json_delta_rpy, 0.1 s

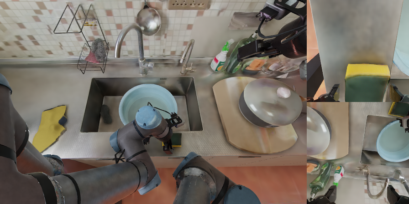R 378 -339 440, 51 -1 -86, -2 100 -3, 88. L 268 -136 17, -3 -37 -93, 100 -8 0, 88. Camera 86 -21 748, 48 -6 -88, -9 -100 1

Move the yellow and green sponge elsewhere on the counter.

{"left": {"grip": 0.95}}
